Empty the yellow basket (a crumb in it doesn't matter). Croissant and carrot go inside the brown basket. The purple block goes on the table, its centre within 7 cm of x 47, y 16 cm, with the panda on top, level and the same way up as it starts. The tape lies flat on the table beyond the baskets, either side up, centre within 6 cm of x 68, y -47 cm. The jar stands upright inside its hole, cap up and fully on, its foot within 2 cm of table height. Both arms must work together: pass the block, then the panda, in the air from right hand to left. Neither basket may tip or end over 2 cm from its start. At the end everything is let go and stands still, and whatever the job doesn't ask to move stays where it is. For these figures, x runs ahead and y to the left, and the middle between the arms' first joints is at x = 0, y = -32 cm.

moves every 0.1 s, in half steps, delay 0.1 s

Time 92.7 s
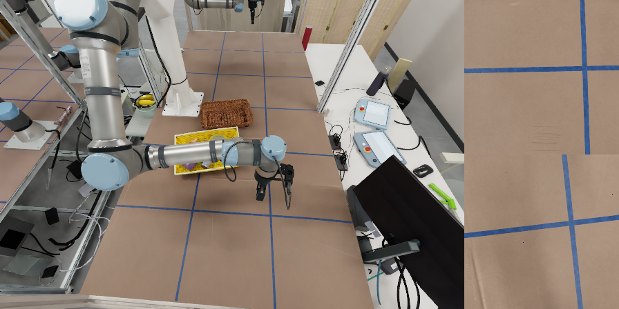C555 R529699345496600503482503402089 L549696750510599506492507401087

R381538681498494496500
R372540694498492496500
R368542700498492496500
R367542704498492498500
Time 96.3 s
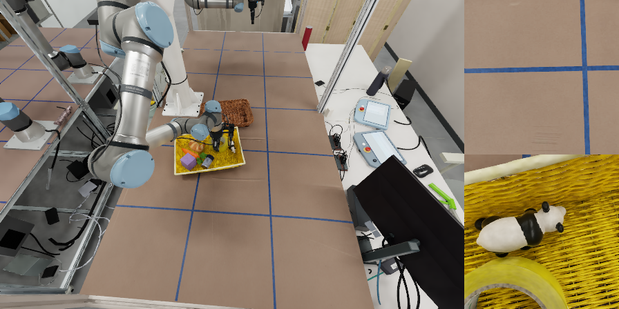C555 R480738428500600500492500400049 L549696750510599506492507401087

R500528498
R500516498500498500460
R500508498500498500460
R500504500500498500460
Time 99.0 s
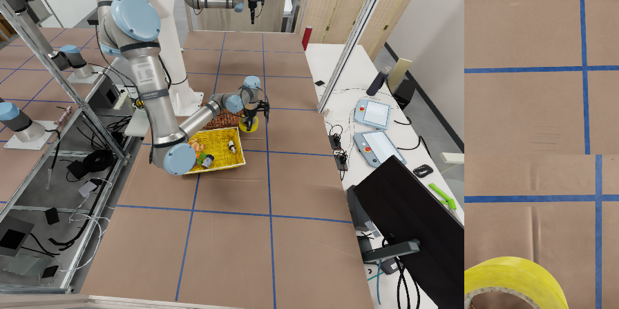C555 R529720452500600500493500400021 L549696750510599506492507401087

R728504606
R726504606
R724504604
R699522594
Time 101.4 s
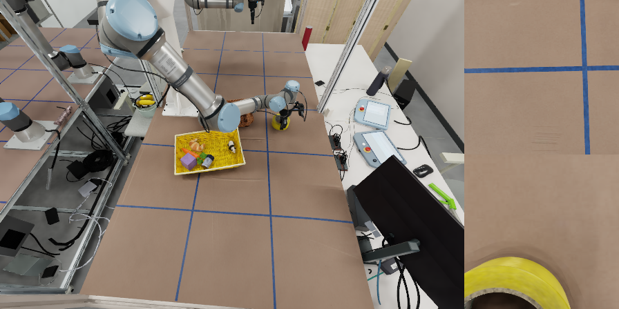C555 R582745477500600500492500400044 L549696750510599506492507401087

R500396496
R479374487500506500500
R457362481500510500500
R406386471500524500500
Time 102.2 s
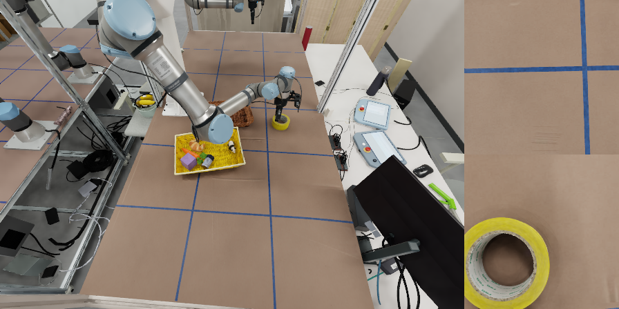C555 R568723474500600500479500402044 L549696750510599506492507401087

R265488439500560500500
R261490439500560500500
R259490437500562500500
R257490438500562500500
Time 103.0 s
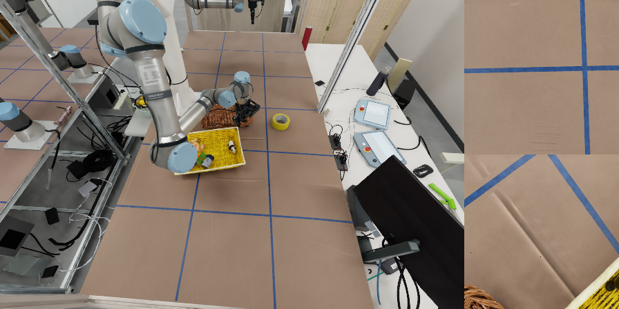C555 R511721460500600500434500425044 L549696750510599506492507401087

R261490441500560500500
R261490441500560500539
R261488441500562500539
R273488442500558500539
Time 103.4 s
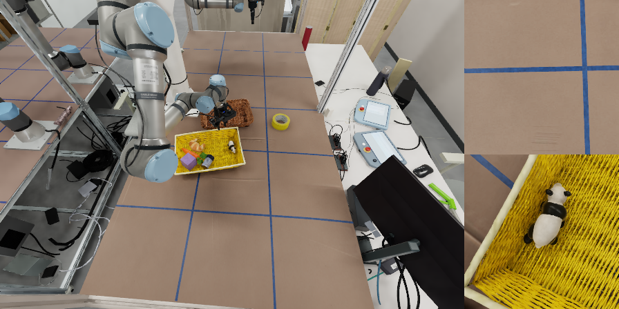C555 R482721453500600500417500444044 L549696750510599506492507401087

R285488445500556500539
R314488453500548500525
R341488459500542500510
R379490469502532500500
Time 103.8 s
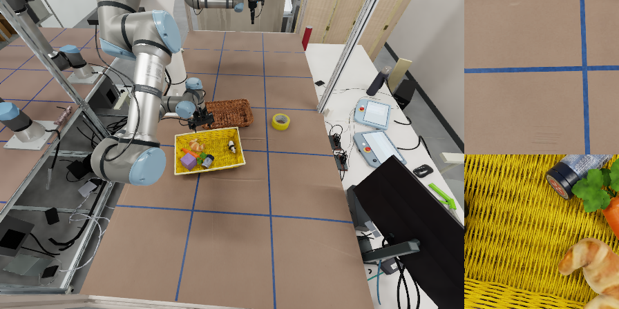C555 R455720447500600499407500464083 L549696750510599506492507401087

R412492476502524500500
R445494484502514500500
R469496490500508500500
R484496495
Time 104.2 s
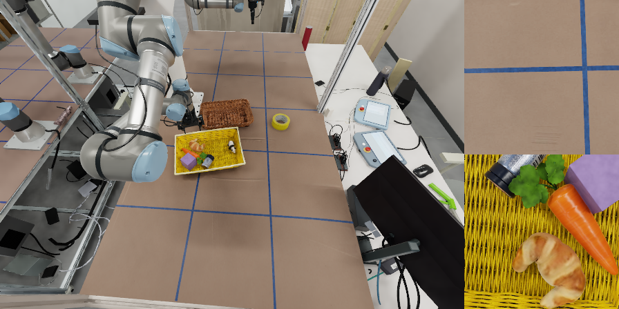C555 R443720444500600500403500475084 L549696750510599506492507401087

R494498496
R498498498
hold
hold
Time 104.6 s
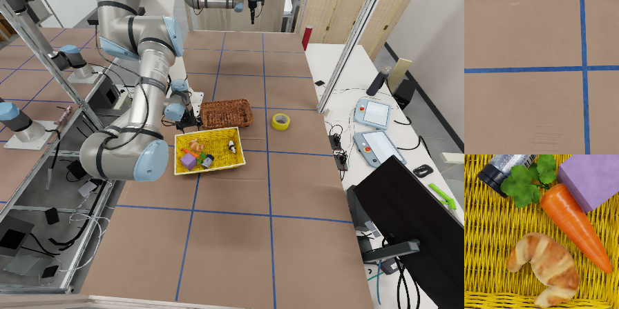C555 R442719443500600500403500476084 L549696750510599506492507401087

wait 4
R500514496500496500500
R499526492500494500500
R499562482500488500500
R496592476500482500500
R496614476500482500500
R497626480502484500500
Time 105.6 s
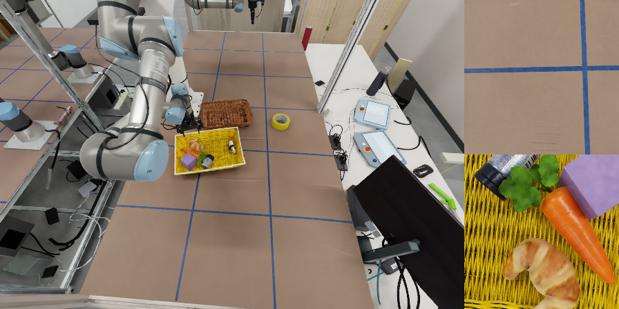C555 R442725441500600499404500472084 L549696750510599506492507401087

R497618488502488500500
R498608494502492500500
R500586498
R500568500
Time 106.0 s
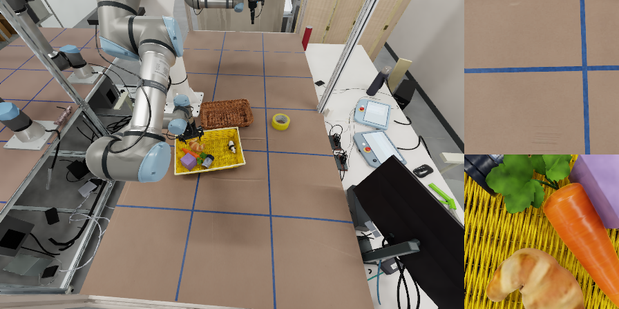C555 R441739439500600500406500467084 L549696750510599506492507401087

R500544502
R500528502
R500514502500500500460
R500508502500500500460
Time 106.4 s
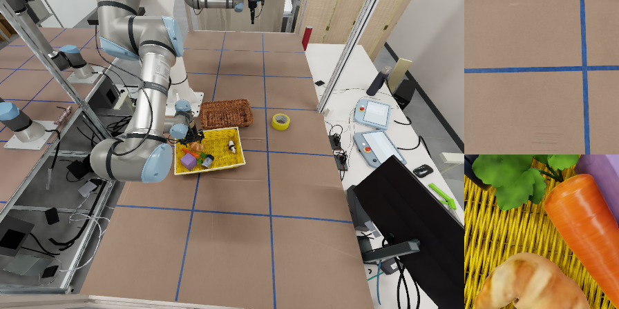C555 R441746439500600500406500466084 L549696750510599506492507401087

R500504502500500500460
hold
R500502502500500500460
R500500502500500500460
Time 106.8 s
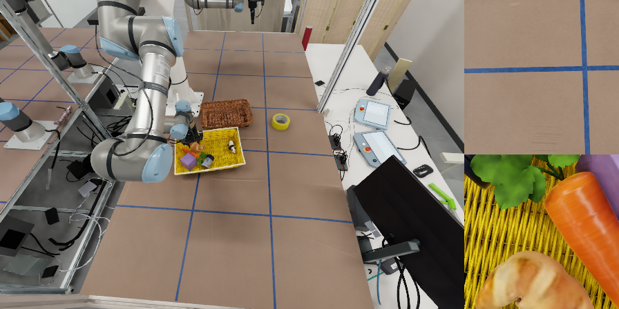C555 R441746439500600500406500466052 L549696750510599506492507401087

R500500500500500500460
R500500500500500500460
R500500498500500500460
R500500498500500500460
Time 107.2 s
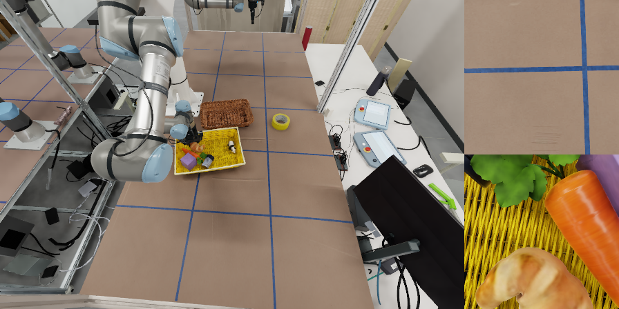C555 R441746439500600500406500466048 L549696750510599506492507401087

R500500500500500500460
hold
hold
R500486500
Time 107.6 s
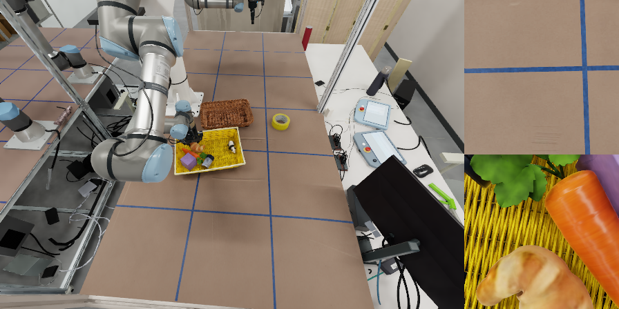C555 R441746439500600500406500466047 L549696750510599506492507401087

R500472500
R500436500
R500404500
R502374502
R504354506
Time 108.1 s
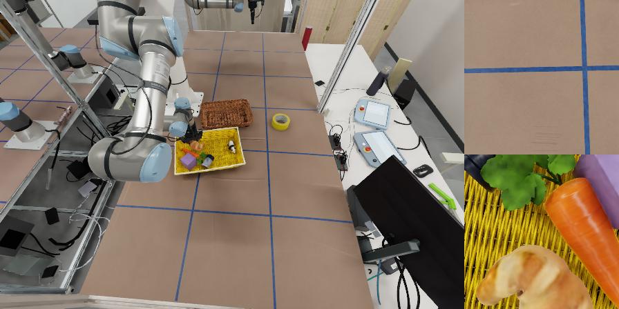C555 R441740439500600500406500466046 L549696750510599506492507401087

R522358528
R542366549
R575400589
R603432623
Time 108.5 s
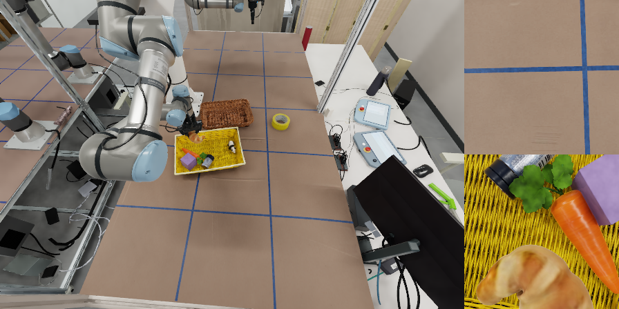C555 R444724442500600500406500466046 L549696750510599506492507401087

R627458651
R643476668
R653486677
R658490683
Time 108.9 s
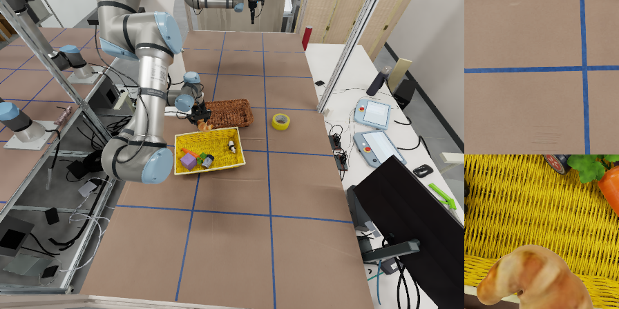C555 R457718458500600500406500466046 L549696750510599506492507401087

R660490687
R662492689
R662492689
R660492689
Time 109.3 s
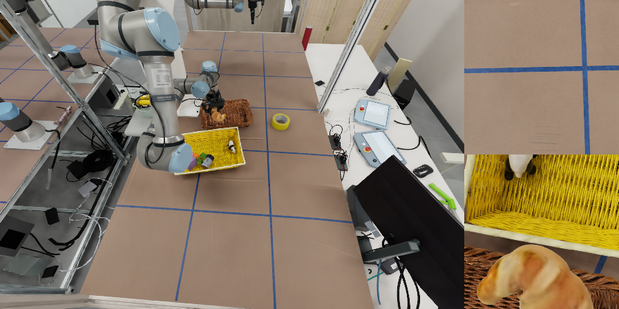C555 R476718480500600500406500466046 L549696750510599506492507401087

R653500679
R645508670
R618542640
R594574611
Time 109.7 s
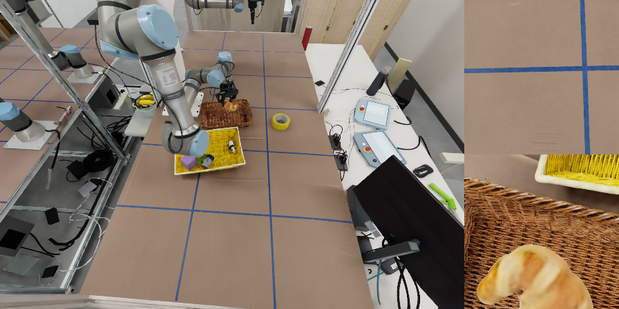C555 R495718502500600500406500466046 L549696750510599506492507401087

R564606576
R540628547
R522628526
R507620514
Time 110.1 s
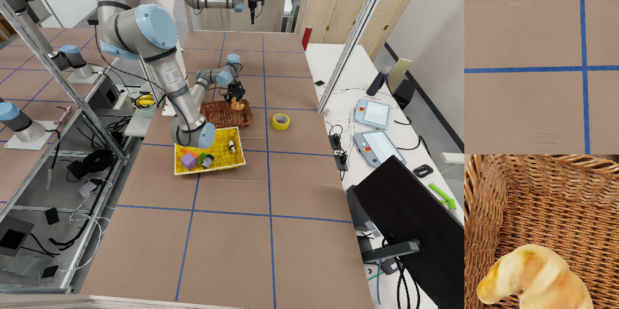C555 R504730512500600500406500466046 L549696750510599506492507401087

R503596508
R498574504
R498548502
R498530500
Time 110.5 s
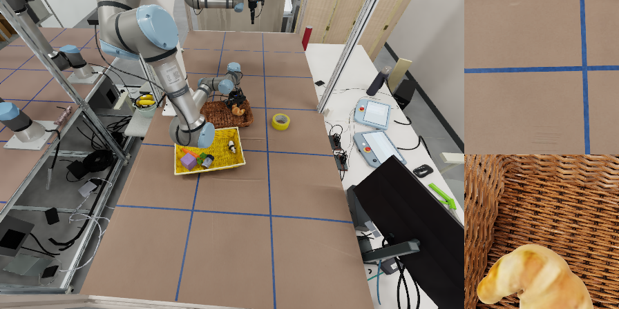C555 R505742513500600500406500466046 L549696750510599506492507401087

R498516500500500500530
R498510500500500500530
R498506500500500500530
R498504500500500500530
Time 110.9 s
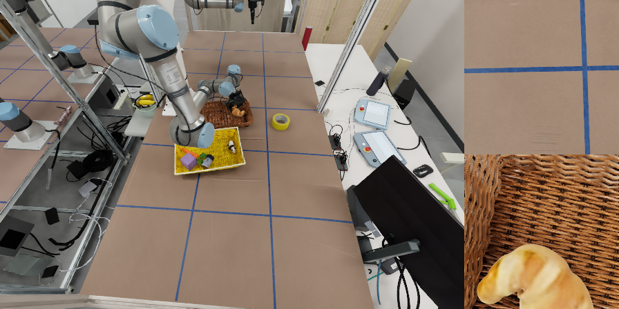C555 R505744513500600500406500466049 L549696750510599506492507401087

R498502502500500500524
R498500500500500500508
hold
hold
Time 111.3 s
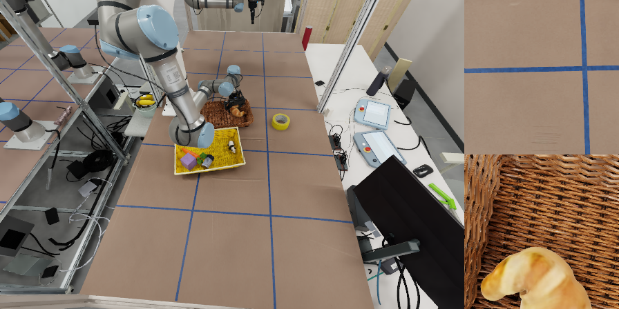C555 R505745513500600500406500466076 L549696750510599506492507401087

hold
R500486500
R500472502
R500434500
R500400500
R489376483500498502500
R476362468500494502500
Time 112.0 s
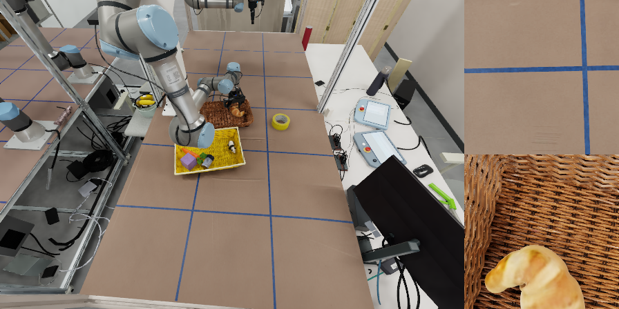C555 R504739513500600500406500466076 L549696750510599506492507401087

R445384428498488504500
R418412392496482506500
R391442358497476508500
R374464337495470510500
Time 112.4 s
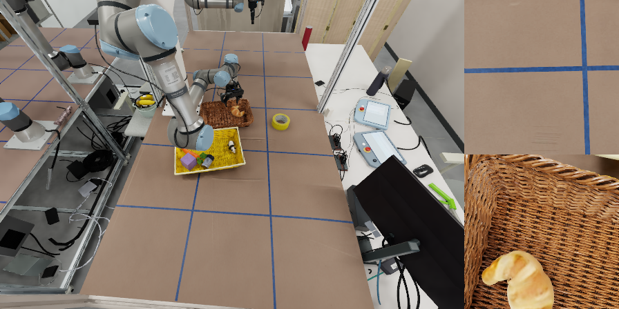C555 R499725506499600499408499462076 L549696750510599506492507401087

R361478324495468510500
R354484316495466510500
R352488312493466511500
R352488312493466511500
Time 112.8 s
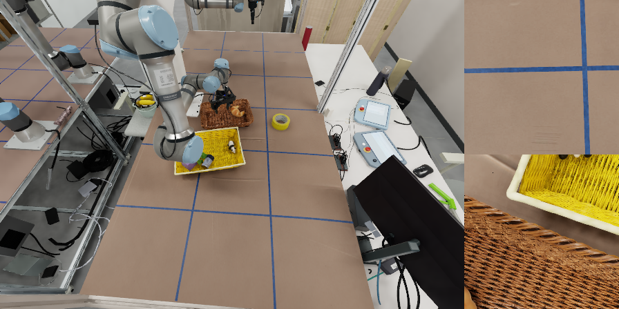C555 R482722485495600497413494451076 L549696750510599506492507401087

R352488312493466511500
R352488312493466511500
R352488312493466511481
R352488312493466509481
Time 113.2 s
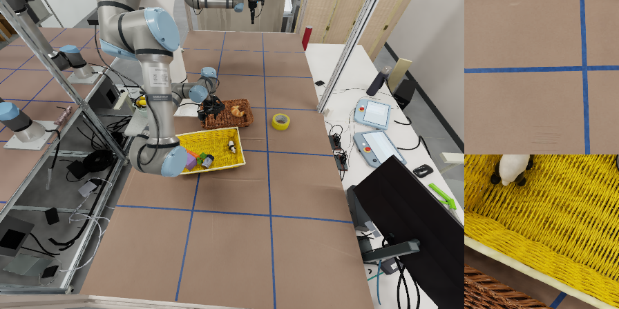C555 R464721462491599492421488439076 L549696750510599506492507401087

R361490322493468509481
R367490331493468509490
R387490354494472506495
R403490375494476506500
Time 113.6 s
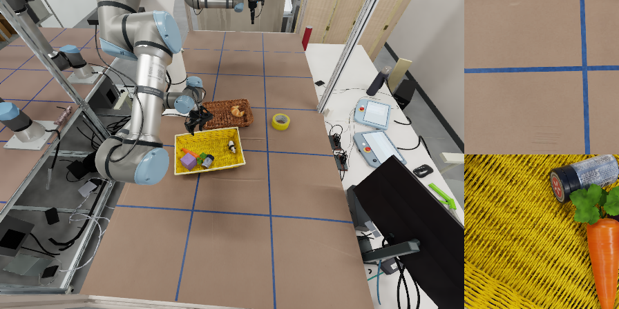C555 R447720440489599488431483430057 L549696750510599506492507401087

R427492405496482504500
R447494430498488502500
R467496456498492502500
R482496475
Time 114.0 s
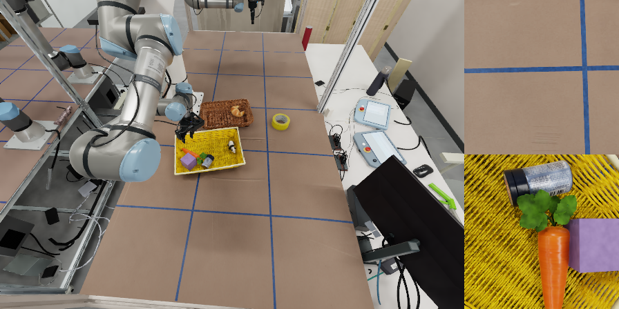C555 R437720428488598485437481425057 L549696750510599506492507401087

R491498487
R496498494
hold
hold
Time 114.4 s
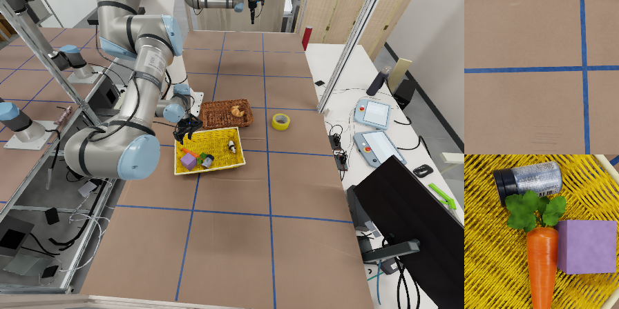C555 R435719425487598484438480424057 L549696750510599506492507401087

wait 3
R500514500
R498528498
R498562494
R495592492
R495614492
